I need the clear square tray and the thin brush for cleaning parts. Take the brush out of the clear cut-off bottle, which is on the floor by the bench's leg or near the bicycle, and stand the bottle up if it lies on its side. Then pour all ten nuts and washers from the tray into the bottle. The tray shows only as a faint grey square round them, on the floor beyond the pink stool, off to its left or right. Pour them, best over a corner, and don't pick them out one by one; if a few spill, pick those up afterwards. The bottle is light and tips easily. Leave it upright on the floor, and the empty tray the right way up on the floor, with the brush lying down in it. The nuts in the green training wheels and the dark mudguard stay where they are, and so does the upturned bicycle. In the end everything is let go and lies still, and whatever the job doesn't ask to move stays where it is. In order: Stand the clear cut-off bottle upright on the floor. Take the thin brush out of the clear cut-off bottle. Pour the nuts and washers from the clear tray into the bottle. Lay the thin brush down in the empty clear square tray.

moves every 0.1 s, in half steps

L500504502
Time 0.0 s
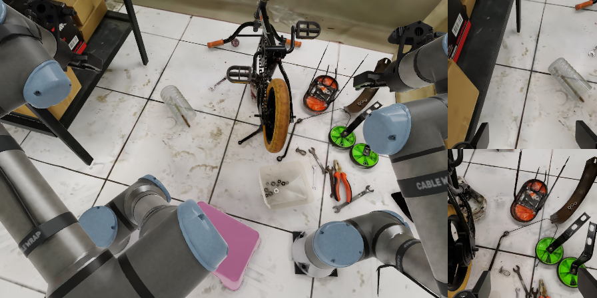C562 R602640373504588547600499494087 L407639386504588548600499494088

L499514510498498500500
L500530520496496502500
L501552534492492505500
L507574550491490507500
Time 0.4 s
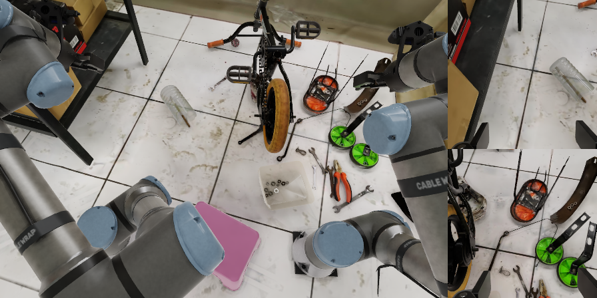C562 R602640373504588547600499494087 L407642388503588547600500495088

L516594563491486509500
L529610576493482511500
L546624584495480514500
L566634586499476516500
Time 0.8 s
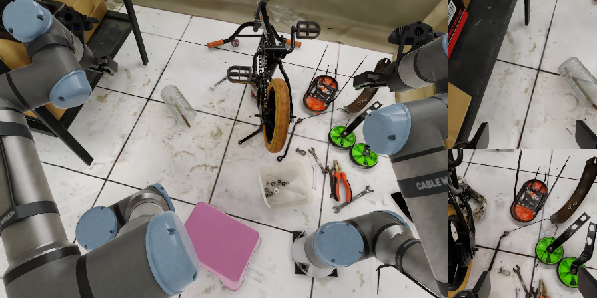C562 R602640373504588547600499494087 L410655397496590544600504502088

L588642584505474516500
L610644578512474517500
L629642564517472514500
L643636547523472512500
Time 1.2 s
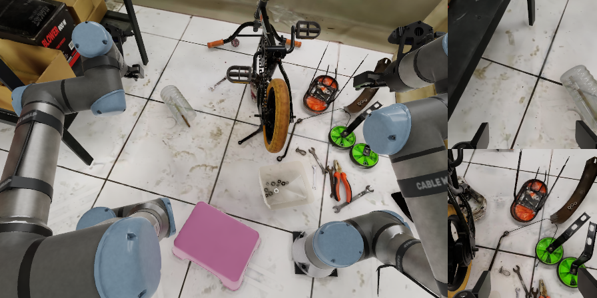C562 R602640373504588547600499494087 L422672406485588546599511513088

L651626528529472509500
L653616508535474507500
L650602490536476503500
L640588473538478498500
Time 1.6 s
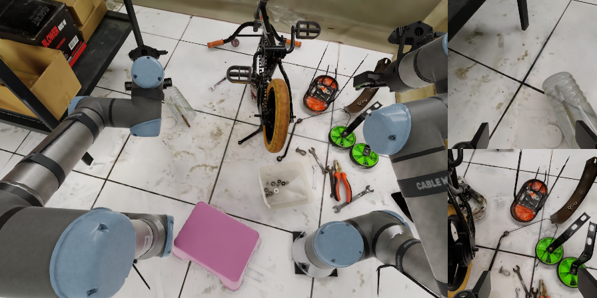C562 R602640373504588547600499494087 L440686409476580555596511525088

L627574462536482497500
L607558458532486495500
L585544460528488493500
L561532468520492494500
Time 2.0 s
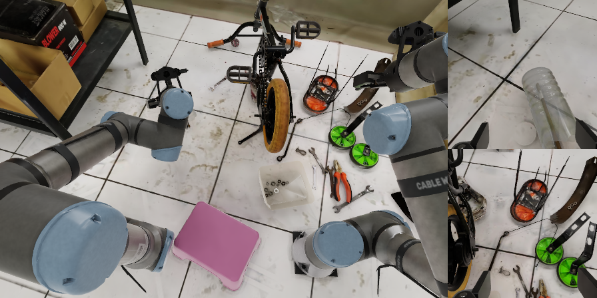C562 R602640373504588547600499494087 L454694404474573563594506532088

L538520478514494497500
L521512486508496497500
L511506493
L506504495
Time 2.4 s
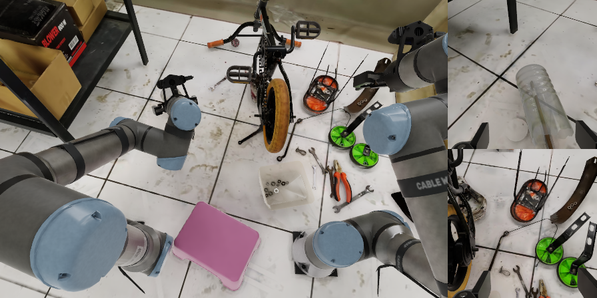C562 R602640373504588547600499494087 L457696402473570566594503535088

hold
hold
L504508504
L519528514500492502500
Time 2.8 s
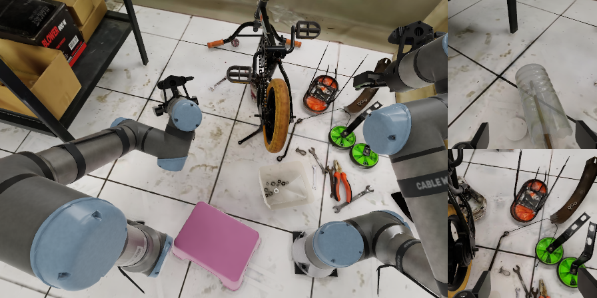C562 R602640373504588547600499494087 L458696402473570566594503535088

L543556526504484504500
L570588536509474505500
L596620537515468507500
L613644532521466506500
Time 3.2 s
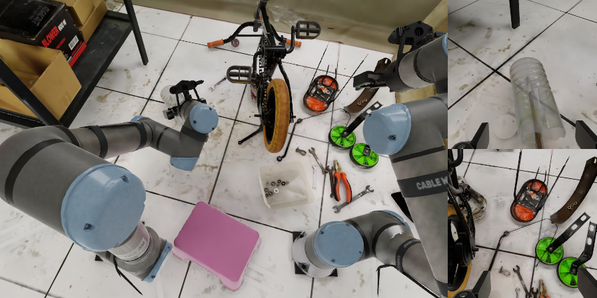C562 R602640373504588547600499494087 L465706406466568565590504544088

L620654519525470508500
L611646506527474508500
L588618498523482506500
L560580494516488504500
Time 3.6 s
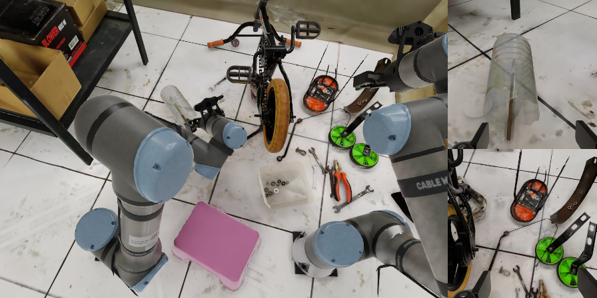C562 R602640373504588547600499494087 L478723407456560567584501554088

L536548497510494503500
L520524498506496501500
L510510501
L504504502
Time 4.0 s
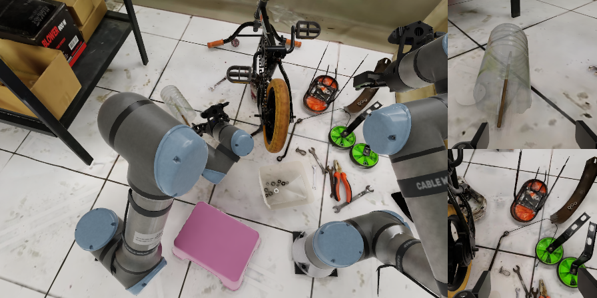C562 R602640373504588547600499494087 L481727406454557568583500556088

hold
hold
hold
hold
hold
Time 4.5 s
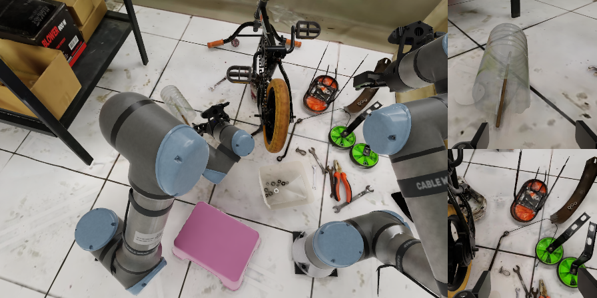C562 R602640373504588547600499494087 L481728407454557568583500556088

L495506509500500500460
L489514515500502500460
L488518519500502500460
L484524524
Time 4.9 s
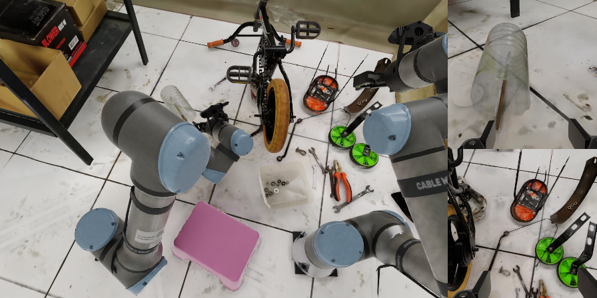C562 R602640373504588547600499494087 L481729408454557568583500556069

L482526524500500500460
L484526524500500500468
L484524524500500500481
L484522524500500500481
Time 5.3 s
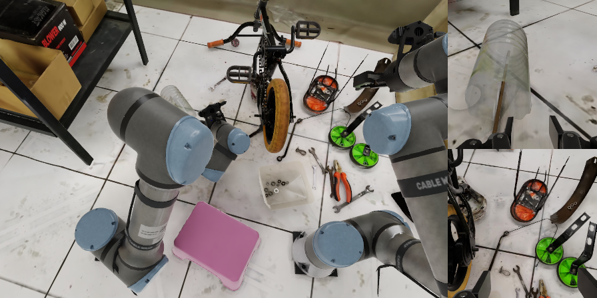C562 R602640373504588547600499494087 L479732411454557568583500556036

L484520522500500500489
L486518519
L488512519
L488508519
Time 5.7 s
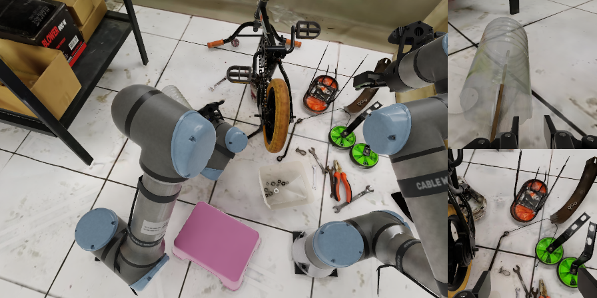C562 R602640373504588547600499494087 L477734413454557568583500556029

L488504519
L488502517
L489502515
L489502515
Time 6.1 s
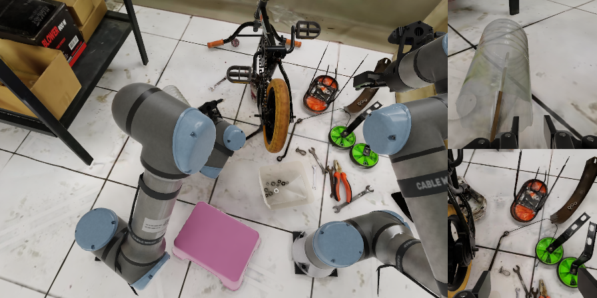C562 R602640373504588547600499494087 L475734416454557568583500556029

L491502513
L493500511
L493500511
L495500509
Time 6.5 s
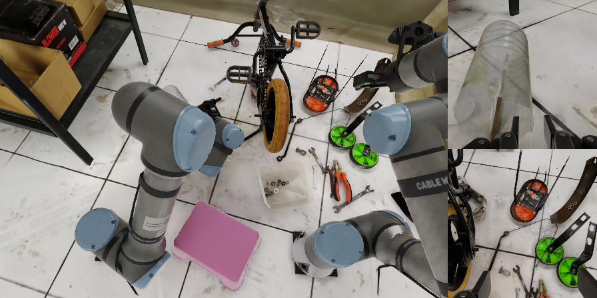C562 R602640373504588547600499494087 L474734417454557568583500556029

L495500509
L495500509
L495500509
L495500507
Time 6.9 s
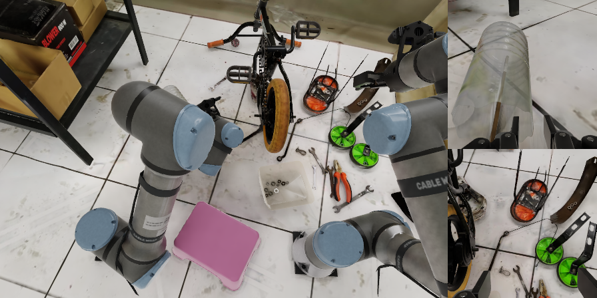C562 R602640373504588547600499494087 L474734418454557568583500556029

L495500507
L495502507
L495502507
L495502507
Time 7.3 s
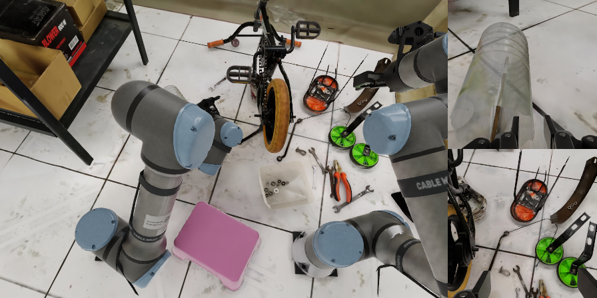C562 R602640373504588547600499494087 L473734419454557568583500556029

L497500506
L497500506
L497500506
L497500506
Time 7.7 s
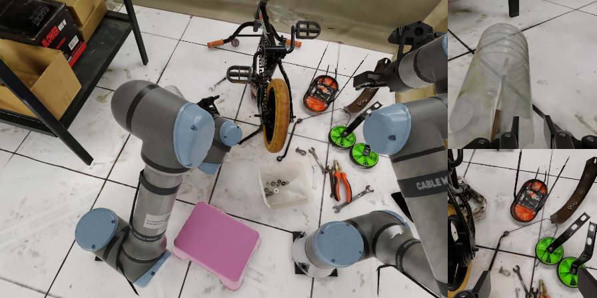C562 R602640373504588547600499494087 L473734420454557568583500556029

L498500504
hold
hold
hold
hold
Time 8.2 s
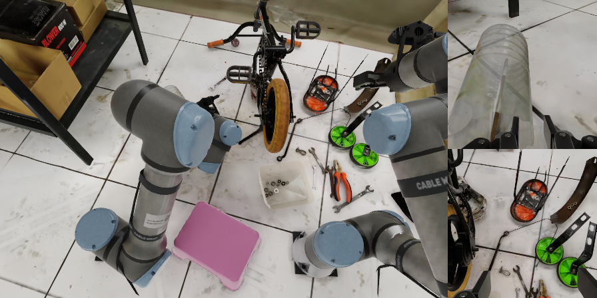C562 R602640373504588547600499494087 L473734420454557568583500556029

L500500500500500500472
L500500500500500500472
L500500500500500500472
hold
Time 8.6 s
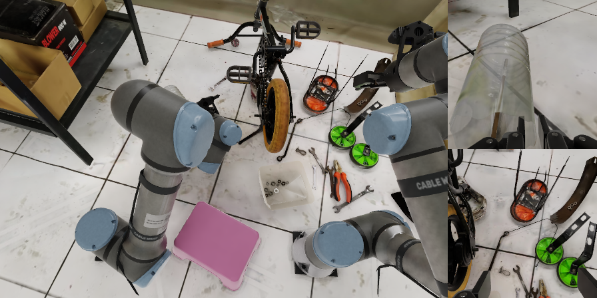C562 R602640373504588547600499494087 L473734420454557568583500556013

L500500500500500500483
L500500500500500500492
L500500500500500500492
L500500500500500500492
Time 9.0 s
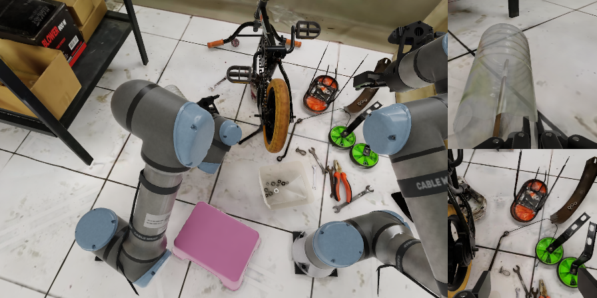C562 R602640373504588547600499494087 L473734420454557568583500556009

hold
L500500500
hold
L500500500
L500502500
L500500500
L500500500
hold
L498490498498502498492
L498478498496502496492
L498466496494502497492
L498460496496502496492
L497456494491502493492
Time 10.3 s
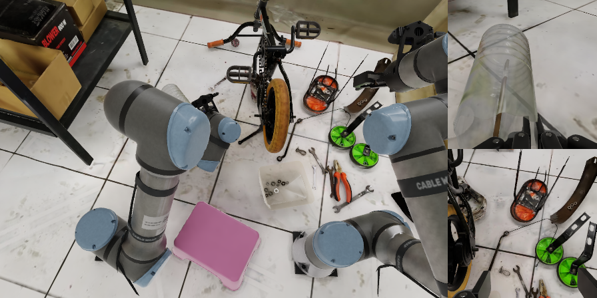C562 R602640373504588547600499494087 L473731420456559567584500555009

L495456492487502491492
L495454490483504488493
L495452488481504486492
L495458490483504488493
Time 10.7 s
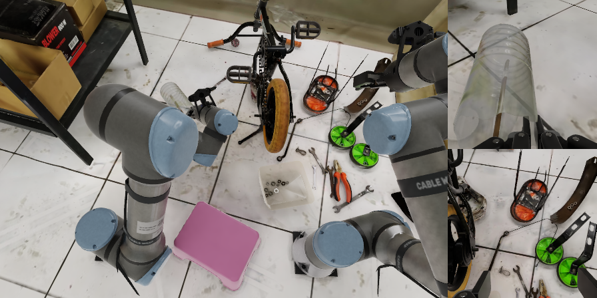C562 R602640373504588547600499494087 L472726419459565564584500554009

L495458488481504486492
L495458486478504484492
L493454487476506484492
L493454485474506482492
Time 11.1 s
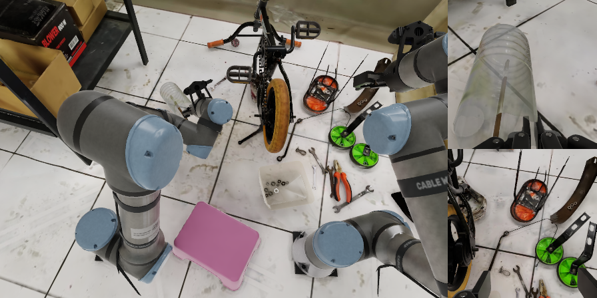C562 R602640373504588547600499494087 L471722418465573558585499552009

L493452485472506483492
L493452485470506481492
L492450483468508479493
L495458486474506482493
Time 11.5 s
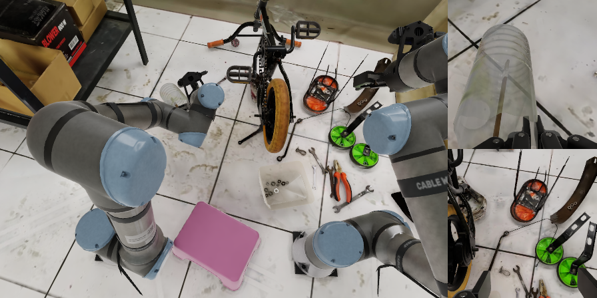C562 R602640373504588547600499494087 L471717416472583549587499550009

L495458484472506483492
L495458484472506481492
L493456485468506481492
L492454483464508477492
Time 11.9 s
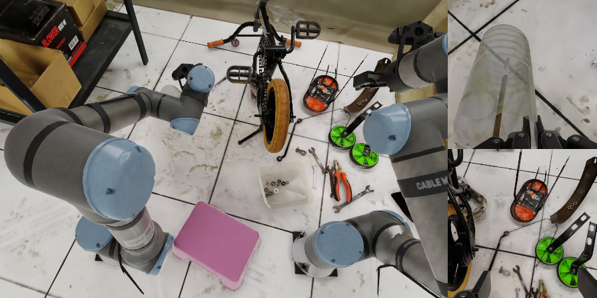C562 R602640373504588547600499494087 L470712414480590539588499548009

L492452481462508475493
L492456481464508477492
L492456479462508477493
L490456477458510476493
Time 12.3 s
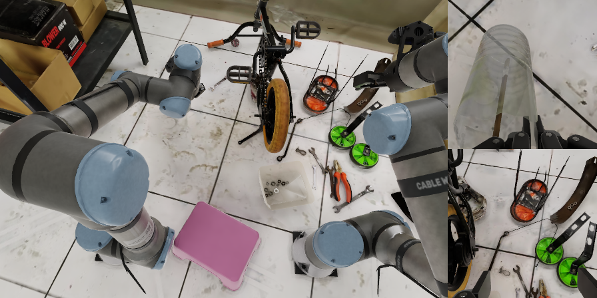C562 R602640373504588547600499494087 L469707412490597524589498545009

L492464481464508479492
L492464479460508478493
L490464477458510476492
L490466475451510474493
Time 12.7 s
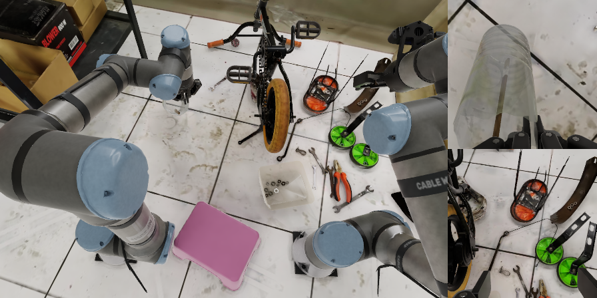C562 R602640373504588547600499494087 L468703409500600507591497542009

L487468473447512473493
L487474471443512473493
L487478471443512473493
L490484477456508480493
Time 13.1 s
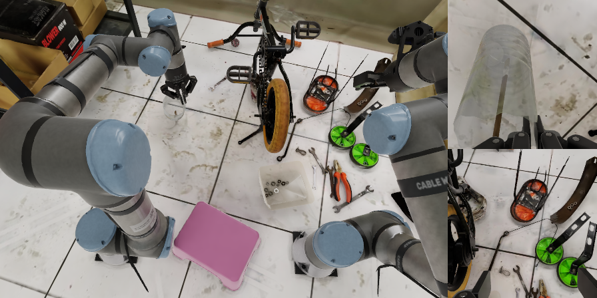C562 R602640373504588547600499494087 L466701406511598484592496538009

L492490479458508482493
L492496481460508484493
L492500483462508485493
L493504485467506487493
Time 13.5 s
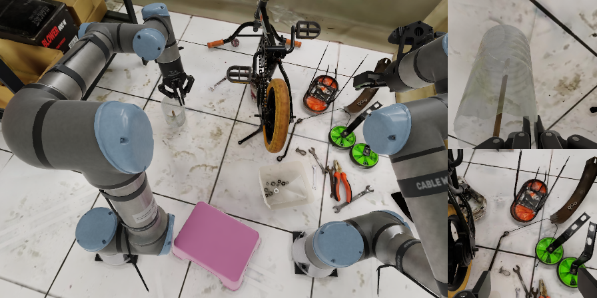C562 R602640373504588547600499494087 L465700404517593467593496536008

L493506487469506489493
L493508487473504488493
L495508488477504490493
L495508490479504492493
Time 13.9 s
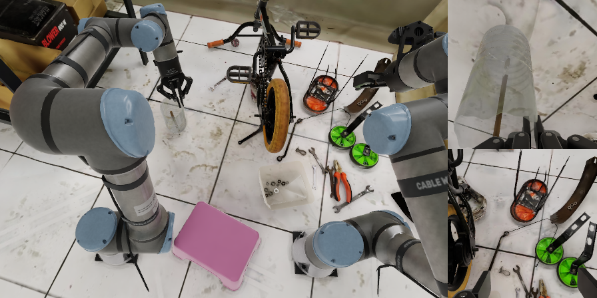C562 R602640373504588547600499494087 L465701402520588456594496534008

L495506492481504494493
L497506494486502495493
L498506496490502497493
L498506496494502497493
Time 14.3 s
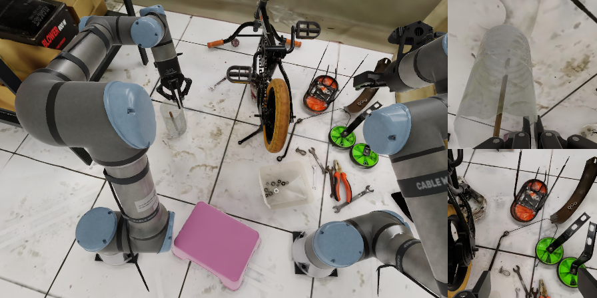C562 R602640373504588547600499494087 L464702401521584450594496534008

L498508498
L500508498
L500508498498500498493
L500508498
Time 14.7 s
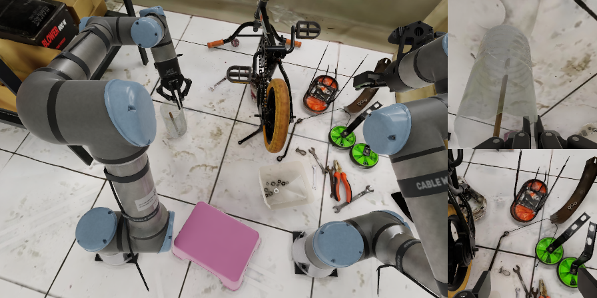C562 R602640373504588547600499494087 L464703401522583449594495533008

L500508498496500498493
L500508498
L500508496
L498508498
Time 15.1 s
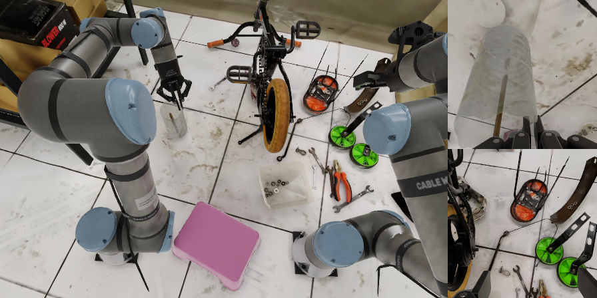C562 R602640373504588547600499494087 L464704401522582448594495533008

L498506498498502498493
L498506498
L500504498
hold
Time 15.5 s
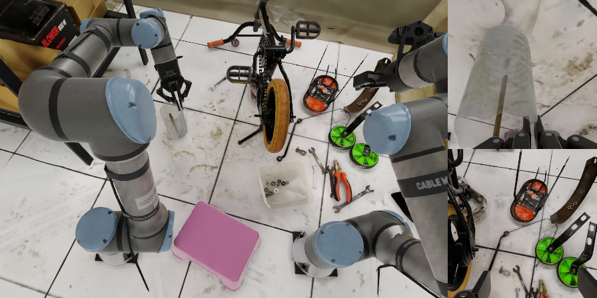C562 R602640373504588547600499494087 L464704401523582447594495533008

hold
hold
hold
L500500498498500502515
L500500498498500502515
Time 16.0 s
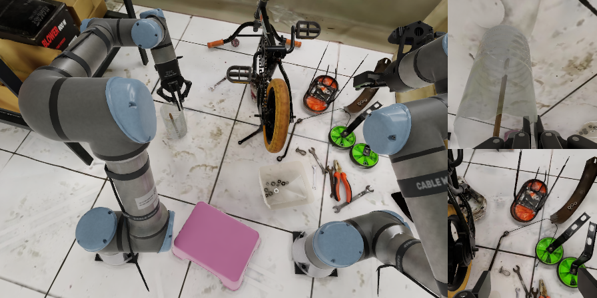C562 R602640373504588547600499494087 L464704401523582447594495533008

L500500498500500502515
L500500498500500500515
L500500500500500500508
hold
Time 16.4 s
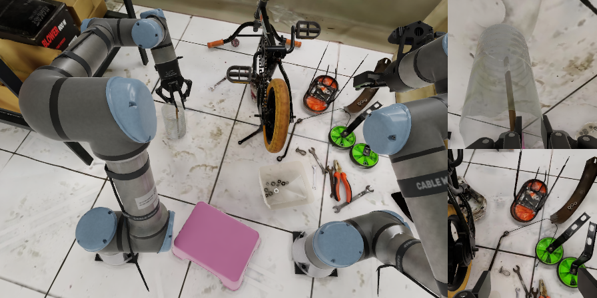C562 R602640373504588547600499494087 L464705401522582447594495533023

hold
hold
hold
hold
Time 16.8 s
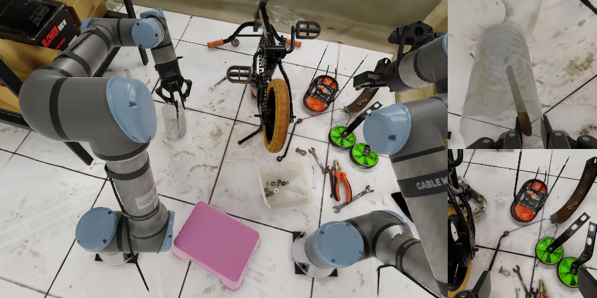C562 R602640373504588547600499494087 L464705401522582447594495533023

hold
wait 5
L502490500
L504480502
L504468502
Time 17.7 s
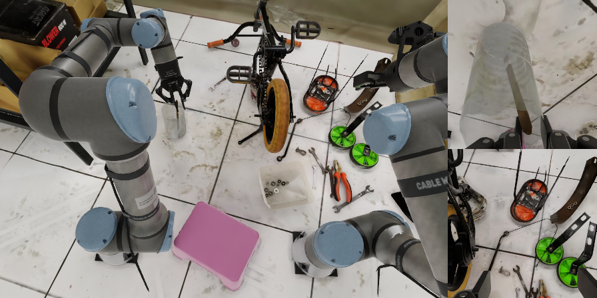C562 R602640373504588547600499494087 L464704400522581447594495533023

L506458503
L504454504
L504456504
L500456502508504501500
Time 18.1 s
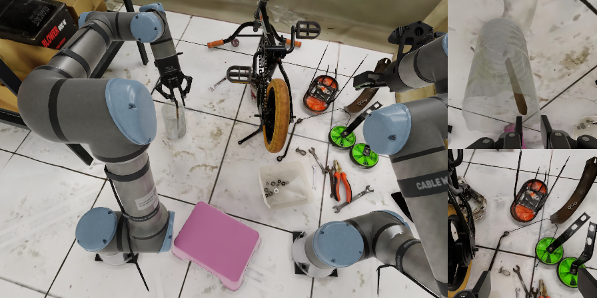C562 R602640373504588547600499494087 L465699401522582447594495533023

L498456500516508501500
L492464499528514501500
L488472497540520500500
L486480495546524502500
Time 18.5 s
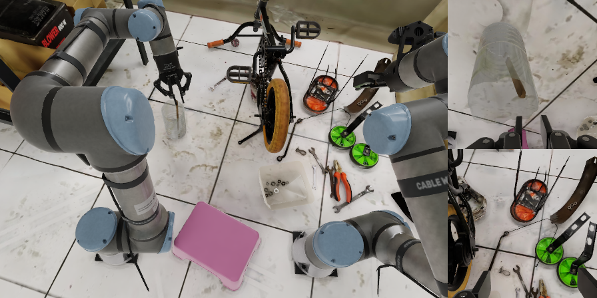C562 R602640373504588547600499494087 L464695401520587454596493527023

L486484495552526501500
L484486496555528503500
L484488496555528503500
L484488496555528503500
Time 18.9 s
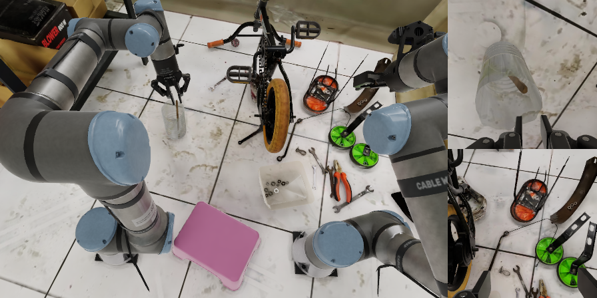C562 R602640373504588547600499494087 L462693400515595472598489514023

L484488496555530503500
L484488496556530501500
L483488494556530501500
L483488494556530501500
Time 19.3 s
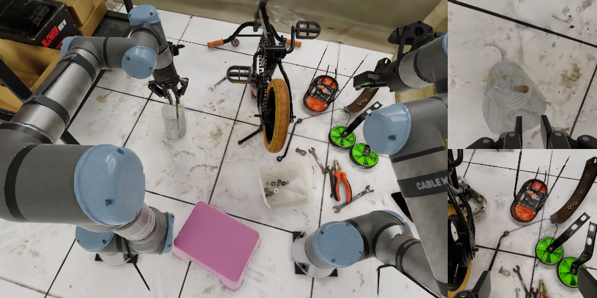C562 R602640373504588547600499494087 L460692399513599493599487499023

L483488494557528503500
L484488496557528503500
L484488496557528503500
L486488495548524502500
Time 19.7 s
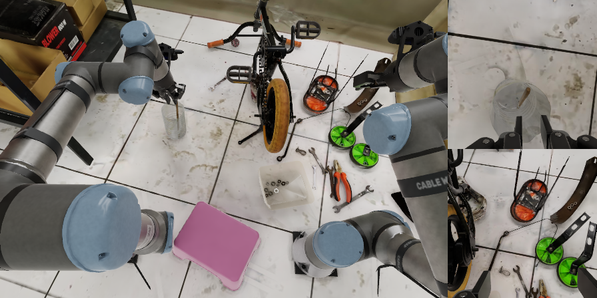C562 R602640373504588547600499494087 L458691399512598515598490485023

L488490497542522502500
L490492497530516501500
L494494499518510500500
L496496498510506501500
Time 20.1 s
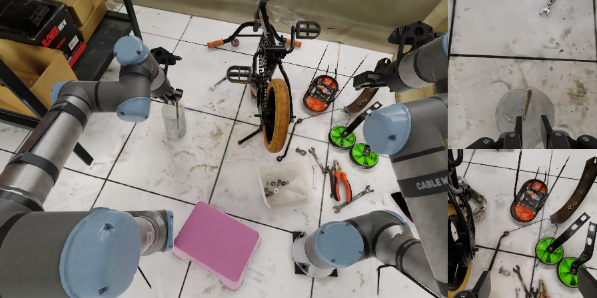C562 R602640373504588547600499494087 L457690398514595527597493476023

hold
hold
hold
hold
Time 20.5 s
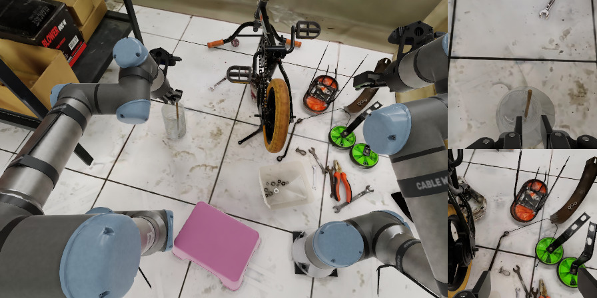C562 R602640373504588547600499494087 L457689398514595529597494475023

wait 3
R494520501496498500500
R476572496488492501500
R451650489476486504500
R425732469463478508500
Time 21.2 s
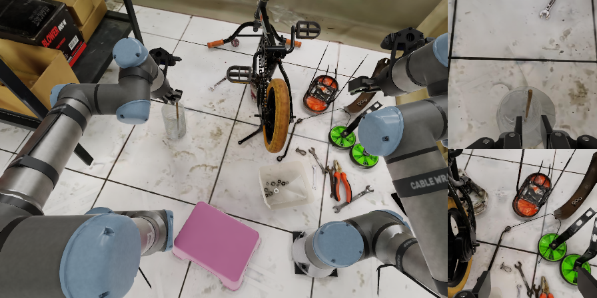C562 R599648373502590543600499496087 L457689398513595529597494475023

R433704470466480505500
R424754443457476508500
R445690451466482505500
R438734419458478506500
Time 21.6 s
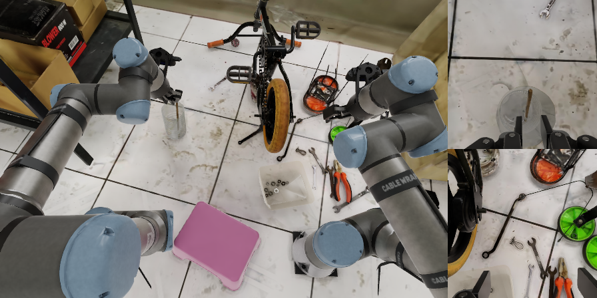C562 R590676368496596528600502505087 L457689398513595529597494475023

R439760387453476508500
R452714400460480506500
R459720379458480506500
R468698376462482506500
